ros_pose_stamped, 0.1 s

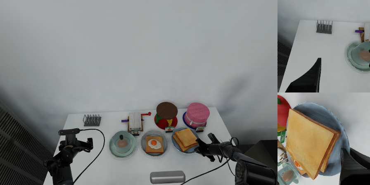R 273 -298 55, 38 32 -87, -68 -54 -50, 6. L 265 352 262, 70 4 -71, 5 -100 -1, 96. Camera -101 59 959, 70 -2 -71, -5 -100 -2
right_pose: {position: {x: 0.2725, y: -0.2981, z: 0.0548}, orientation: {x: -0.871, y: 0.419, z: -0.105, w: 0.236}}
right_gripper: {position: 0.0056}
left_pose: {position: {x: 0.2652, y: 0.3520, z: 0.2624}, orientation: {x: -0.924, y: -0.022, z: -0.381, w: 0.013}}
left_gripper: {position: 0.0961}

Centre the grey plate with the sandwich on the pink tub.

right_pose: {position: {x: 0.2749, y: -0.3001, z: 0.0580}, orientation: {x: -0.870, y: 0.419, z: -0.112, w: 0.237}}
right_gripper: {position: 0.0000}
left_pose: {position: {x: 0.2653, y: 0.3518, z: 0.2624}, orientation: {x: -0.924, y: -0.021, z: -0.381, w: 0.013}}
left_gripper: {position: 0.0959}
